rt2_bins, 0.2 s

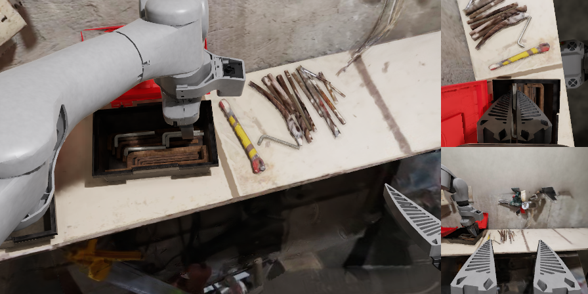R 342 -259 220, 94 1 -34, 1 -100 1, 119. L 610 43 28, 11 -1 -99, -99 11 -11, 9. Camera 64 83 874, 51 -9 -86, -18 -98 0

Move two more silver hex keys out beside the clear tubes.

0 128 128 128 128 128 128 3 128 127 128 128 127 127 255
